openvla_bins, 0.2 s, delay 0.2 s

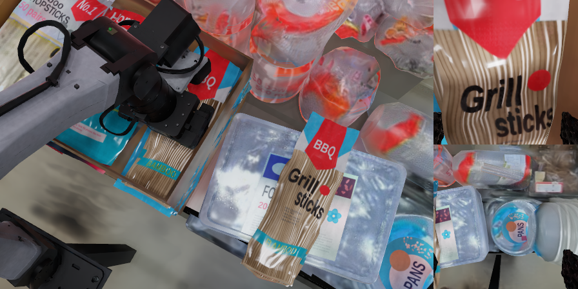R 297 124 461, 22 -22 95, 87 49 -8, 94. L -60 -29 730, 25 31 92, 85 38 -36, 88. Camera 899, 0 -21 -98

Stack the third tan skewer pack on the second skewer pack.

128 128 128 128 128 128 255 128 127 128 130 125 128 238
